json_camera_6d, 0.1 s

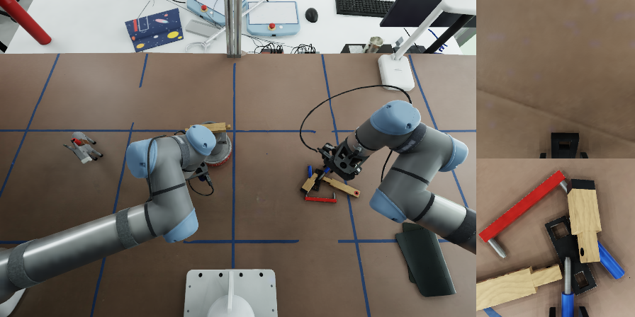R 326 32 716, -5 39 92, -72 -65 24, 26. L -264 129 676, -56 57 60, 51 81 -29, 36. Camera 696, 1 -35 -94
{"right": {"position": [0.326, 0.032, 0.716], "rotation": [-0.690, 0.652, -0.315, -0.722, -0.650, 0.236], "gripper": 0.026}, "left": {"position": [-0.264, 0.129, 0.676], "rotation": [0.650, -0.141, 0.746, 0.512, 0.807, -0.294], "gripper": 0.036}}

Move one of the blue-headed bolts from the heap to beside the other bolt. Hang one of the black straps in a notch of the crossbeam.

{"right": {"position": [0.325, 0.033, 0.716], "rotation": [-0.690, 0.653, -0.311, -0.722, -0.649, 0.241], "gripper": 0.000}, "left": {"position": [-0.265, 0.129, 0.676], "rotation": [0.651, -0.141, 0.746, 0.512, 0.807, -0.294], "gripper": 0.000}}
